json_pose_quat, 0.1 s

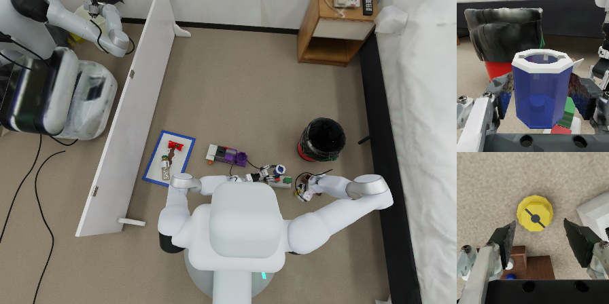R 259 -446 60, 0 1 -100, 56 83 1, 55. L 364 -277 206, 35 -93 -7, -94 -35 0, 58. Camera 29 30 1491, 32 1 -95, 5 -100 0
{"right": {"position": [0.259, -0.446, 0.060], "rotation": [0.002, -0.295, -0.955, -0.005], "gripper": 0.055}, "left": {"position": [0.364, -0.277, 0.206], "rotation": [0.390, 0.601, -0.415, 0.561], "gripper": 0.058}}

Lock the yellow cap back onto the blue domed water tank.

{"right": {"position": [0.258, -0.449, 0.041], "rotation": [0.003, -0.295, -0.955, -0.003], "gripper": 0.056}, "left": {"rotation": [0.390, 0.600, -0.415, 0.562], "gripper": 0.017}}
